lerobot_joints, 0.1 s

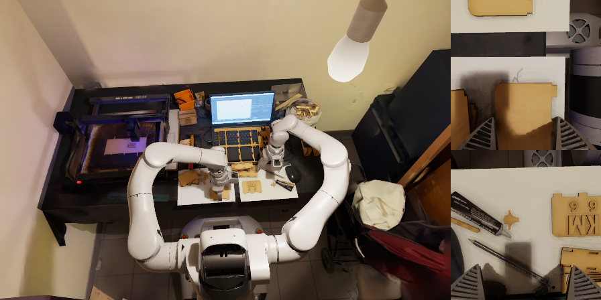R joints 37 -47 -129 -81 -19 53 48, 500 -272 81, -1 0 -100, 3 100 0, 102. L joints -31 10 122 -98 -83 59 -12, 404 1 18, 0 0 -100, -100 0 0, 67. Camera -165 7 1399, 52 -3 -86, -7 -100 0
{"right_j1.pos": 36.7, "right_j2.pos": -46.7, "right_j3.pos": -129.3, "right_j4.pos": -81.5, "right_j5.pos": -19.4, "right_j6.pos": 53.0, "right_j7.pos": 47.6, "right_grip.pos": 85, "left_j1.pos": -30.6, "left_j2.pos": 10.2, "left_j3.pos": 121.7, "left_j4.pos": -97.9, "left_j5.pos": -83.4, "left_j6.pos": 58.7, "left_j7.pos": -11.9, "left_grip.pos": 56}

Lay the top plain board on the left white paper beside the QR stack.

{"right_j1.pos": 36.7, "right_j2.pos": -46.7, "right_j3.pos": -129.3, "right_j4.pos": -81.5, "right_j5.pos": -19.4, "right_j6.pos": 53.0, "right_j7.pos": 47.6, "right_grip.pos": 87, "left_j1.pos": -30.6, "left_j2.pos": 10.2, "left_j3.pos": 121.8, "left_j4.pos": -97.9, "left_j5.pos": -83.4, "left_j6.pos": 58.6, "left_j7.pos": -11.9, "left_grip.pos": 55}
